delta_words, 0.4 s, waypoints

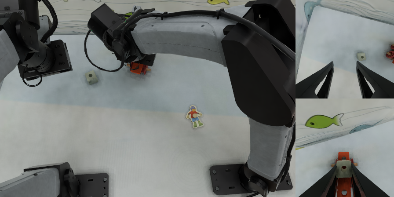R -1 517 384, 17 79 58, 96 -1 -28, 29. L -225 462 289, -10 92 37, 96 -1 28, 55. Camera 574, 3 92 40, 100 -3 0

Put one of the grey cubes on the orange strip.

R left 1 tipaway 0 close 7 L right 0 tipaway 0
